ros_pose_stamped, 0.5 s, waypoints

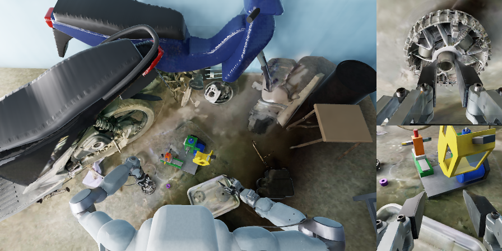R 342 -217 225, 58 69 -42, 77 -64 0, 46. L 319 272 43, -25 -17 -95, 58 -81 0, 20. Camera 58 -6 1557, 44 0 -90, 2 -100 1
right_pose: {position: {x: 0.3420, y: -0.2168, z: 0.2252}, orientation: {x: -0.763, y: -0.358, z: -0.488, w: 0.226}}
right_gripper: {position: 0.0457}
left_pose: {position: {x: 0.3194, y: 0.2721, z: 0.0435}, orientation: {x: 0.941, y: 0.302, z: -0.146, w: 0.046}}
left_gripper: {position: 0.0201}

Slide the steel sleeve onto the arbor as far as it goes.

right_pose: {position: {x: 0.3419, y: -0.2169, z: 0.2251}, orientation: {x: -0.763, y: -0.358, z: -0.488, w: 0.226}}
right_gripper: {position: 0.0465}
left_pose: {position: {x: 0.3203, y: 0.2626, z: 0.1052}, orientation: {x: 0.947, y: 0.290, z: -0.127, w: 0.056}}
left_gripper: {position: 0.0090}
